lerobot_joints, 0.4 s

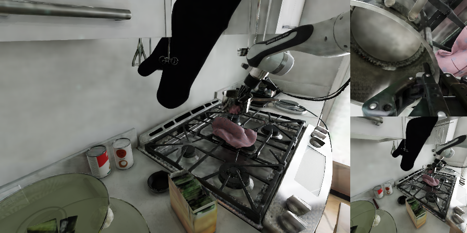R joints -11 22 -20 -95 32 129 -85, 673 -291 163, 39 11 -92, -60 78 -16, 8. Camera 274 561 503, 65 -62 -43, -69 -72 -1
{"j1.pos": -10.8, "j2.pos": 21.6, "j3.pos": -19.8, "j4.pos": -94.5, "j5.pos": 31.7, "j6.pos": 129.0, "j7.pos": -85.3, "grip.pos": 9}

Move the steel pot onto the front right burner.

{"j1.pos": -5.4, "j2.pos": 14.0, "j3.pos": -25.4, "j4.pos": -107.2, "j5.pos": 25.9, "j6.pos": 139.2, "j7.pos": -65.7, "grip.pos": 0}
